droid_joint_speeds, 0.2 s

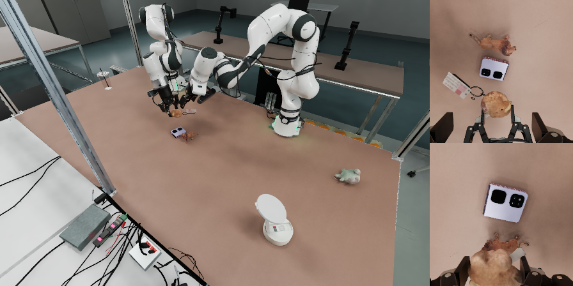R joints 38 19 6 -111 20 142 119, 452 -30 178, -3 33 -94, -100 -1 3, 62. L joints -20 3 -19 -121 -30 138 -109, 452 89 282, 1 -48 -88, 100 1 0, 89. Camera 1178 814 892, -60 -44 -66, -59 81 0

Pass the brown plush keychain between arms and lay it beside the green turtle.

[0.04, 0.00, -0.01, -0.01, -0.01, 0.06, 0.08, 0.75, -0.02, 0.04, -0.02, -0.04, -0.04, 0.14, -0.05, 0.00]
